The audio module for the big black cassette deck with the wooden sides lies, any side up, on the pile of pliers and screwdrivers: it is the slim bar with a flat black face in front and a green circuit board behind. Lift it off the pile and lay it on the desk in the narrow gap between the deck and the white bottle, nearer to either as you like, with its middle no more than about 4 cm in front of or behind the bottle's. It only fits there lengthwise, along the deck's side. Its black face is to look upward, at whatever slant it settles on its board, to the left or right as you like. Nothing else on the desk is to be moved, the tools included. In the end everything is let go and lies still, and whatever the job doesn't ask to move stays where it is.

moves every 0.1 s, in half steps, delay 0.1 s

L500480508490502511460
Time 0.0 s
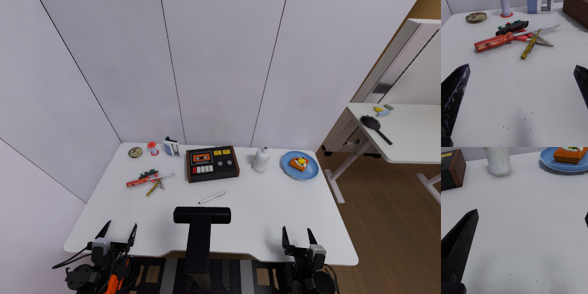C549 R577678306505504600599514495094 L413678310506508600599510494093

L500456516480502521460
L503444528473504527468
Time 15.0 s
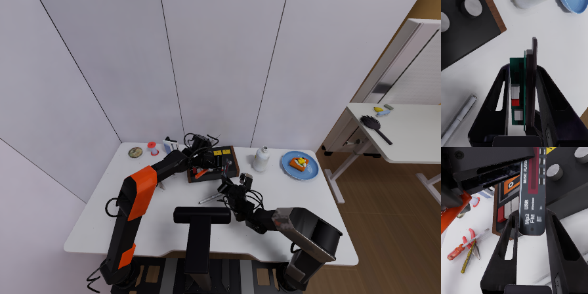C549 R509669357471525593574567505022 L511667371571562534571437468022

L500500500500500500522
L498500500500500500515
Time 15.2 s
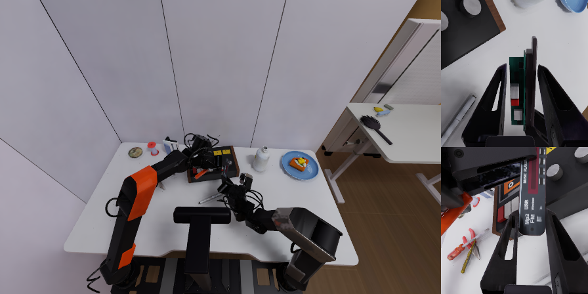C549 R509669357471525593574567505022 L511668370571562533570437468034

hold
hold
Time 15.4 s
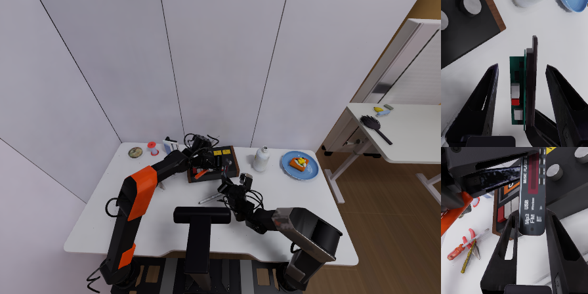C549 R509669357471525593574567505022 L511668370571562533570437468042

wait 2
L478482495
L459464491
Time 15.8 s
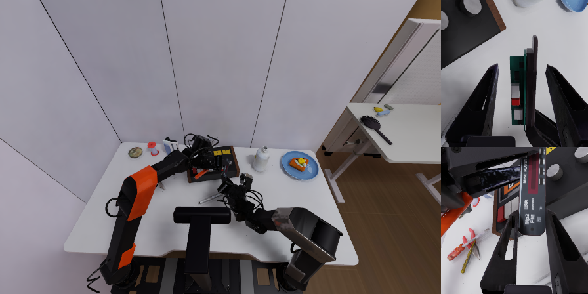C549 R509669357471525593574567505022 L511668370571562533570437468042

R516504515497498488490 L441448495504494499500
R529508528495496479490 L432444506508488498500
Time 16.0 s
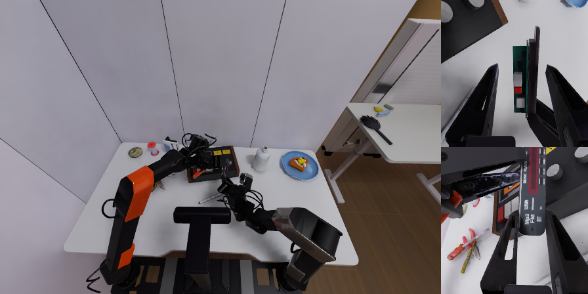C549 R509670357471526592575565505022 L507665369571563532571437468042

R537504534495500479490 L438456507506490499500
R541500535497500480490 L435468511504488499500
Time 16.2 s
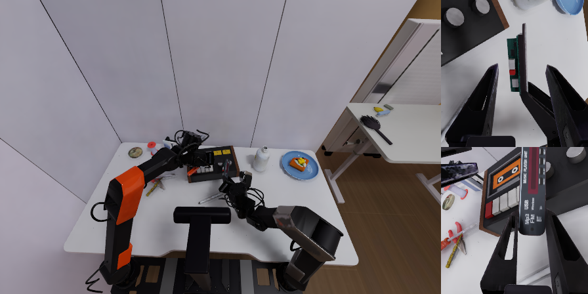C549 R511672359471531591581559505022 L501660369571561536571436469042

R543500535495496479490 L431470514504486499500
R545500533495498479490 L433472514504486499500
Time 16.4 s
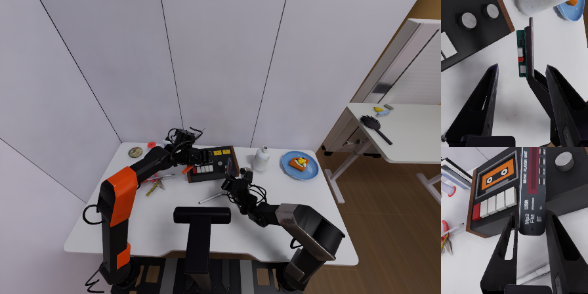C549 R514673362472535589585552506022 L495657370569560539572437471042

R553498533495498479490 L431468510506484499500
R561500533492494475490 L426470509508482500500
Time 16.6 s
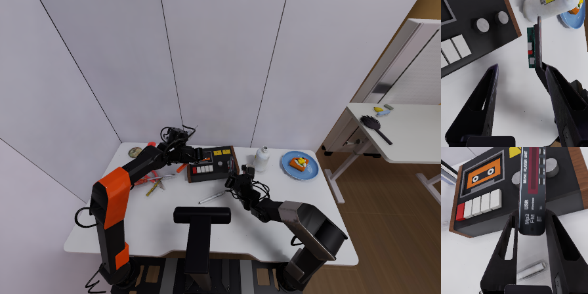C549 R518674365474540588589544507022 L489655371567560543573437474042

R552498527494498483490 L446478507506488501500
R557494525494498483490 L454478505506490499500
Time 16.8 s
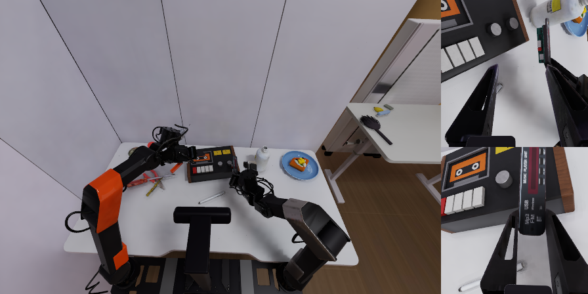C549 R524676367475545586593537508022 L483652372565559548574437477042

R567500521488492476490 L451482503504488499500
R560496519492498483490 L457490502502490501500
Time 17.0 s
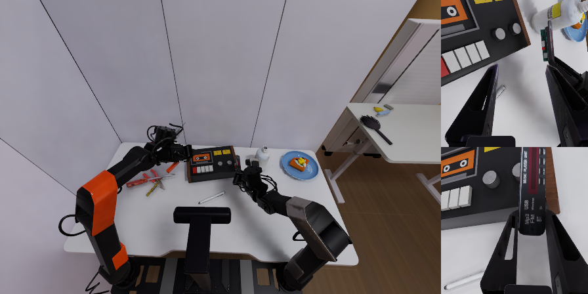C549 R528677369476550583595530510022 L479651373564558551575437478042

R560494519493498487490 L478488501504494501500
R567504515490490482490 L494494499
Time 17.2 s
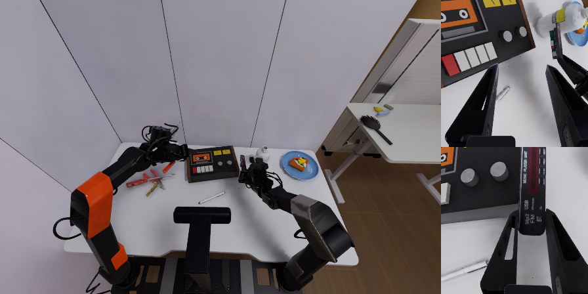C549 R533677370477555581596524511022 L476650373562558553576438480042

R568504517490494486490
R550522527494498491490
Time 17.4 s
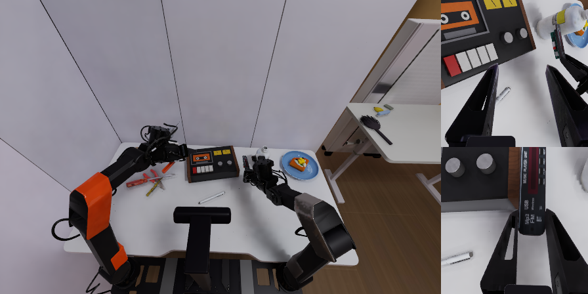C549 R539678371477560577597518515022 L475650373561558554576438480042

R533542537494498493490
R522550534492498494490
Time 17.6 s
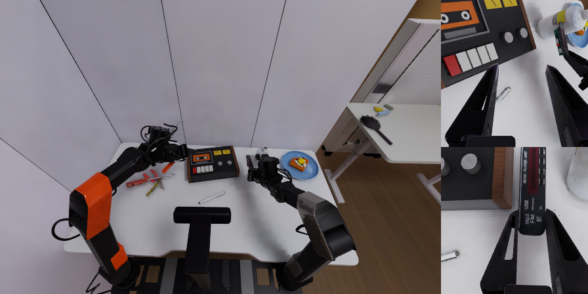C549 R543679373477561576597516516022 L475650373561558554576438480042

R509564531495500497490
R499564529
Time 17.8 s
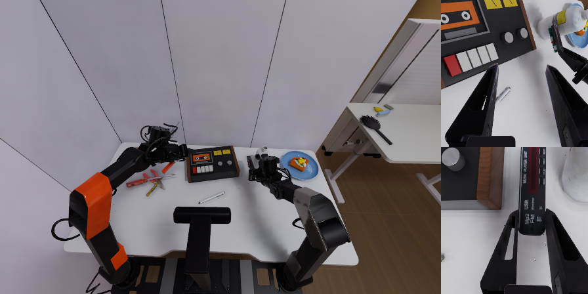C549 R545684376478562575598515516022 L475650373561558554576438480042

R496564519
R499562513493500497490
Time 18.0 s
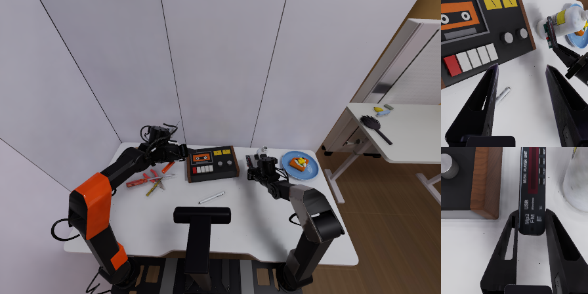C549 R544689379478561576598515517022 L475649373561557554576438480042

R499548513
R500540508
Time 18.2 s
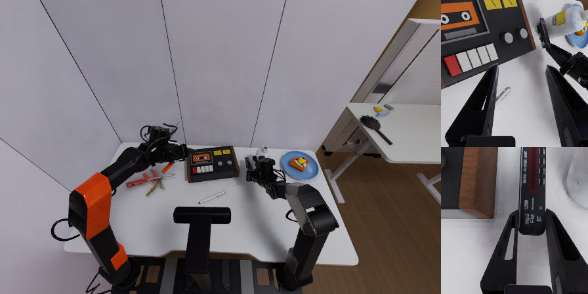C549 R544693381478562575598515516022 L475649373561558554576438480042

R499536506
R501524504
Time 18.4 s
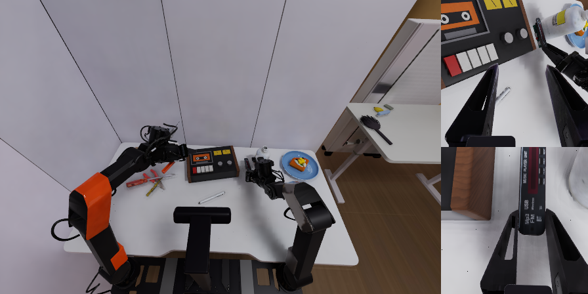C549 R543696381478563575598515516022 L475649373561558554576438480042

R501518504
R501516504
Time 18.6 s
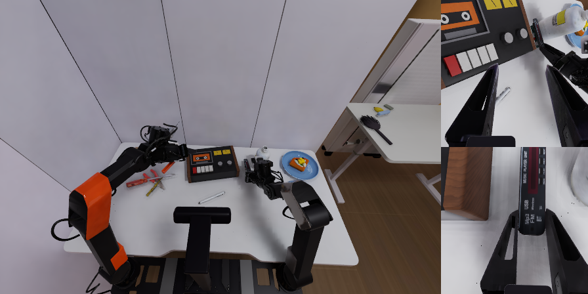C549 R543698382478563574598514516022 L475649373561558554576438480042

R501518504
R500520502
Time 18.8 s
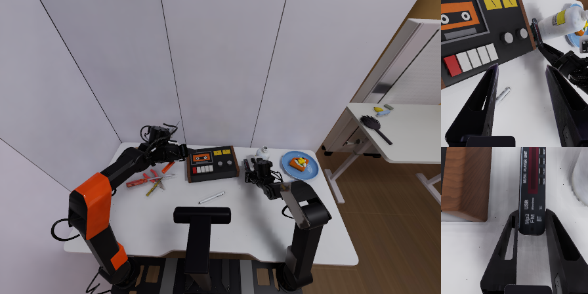C549 R543699382478563575598515516022 L475649373561557554576438480042

R500522502
R500518502
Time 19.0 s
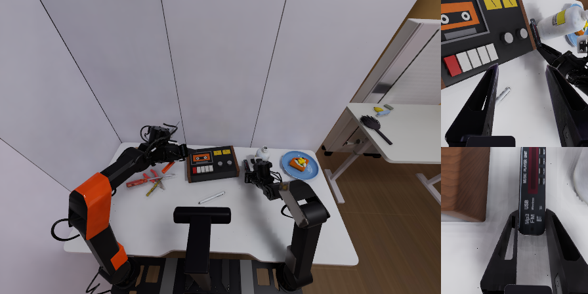C549 R543701383478563575598515516022 L475649373561557554576438480042

R500512502
R500504502
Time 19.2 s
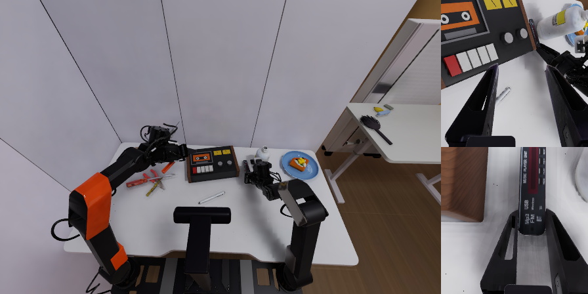C549 R543702383478563574598514516022 L475649373561557554576438480042

R500500502
hold
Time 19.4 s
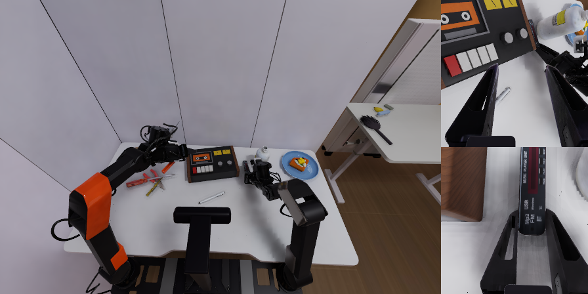C549 R543703383478563574598514516022 L475649373561557554576438480042

hold
R500500500500500500525
R500500500500500500525
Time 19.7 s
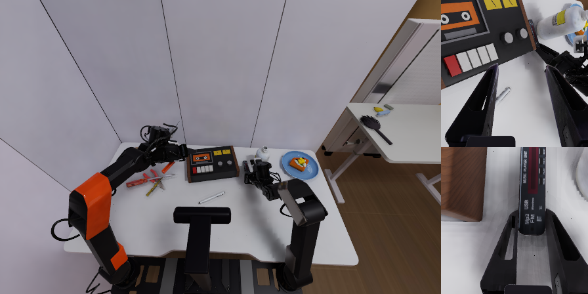C549 R543703383478563574598514516026 L475649373561557554576438480042

R500500500500500500517
hold
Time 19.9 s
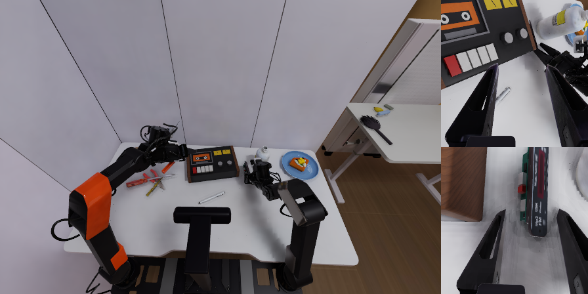C549 R543703383478563574598514516045 L475649373561557554576438480042

hold
hold
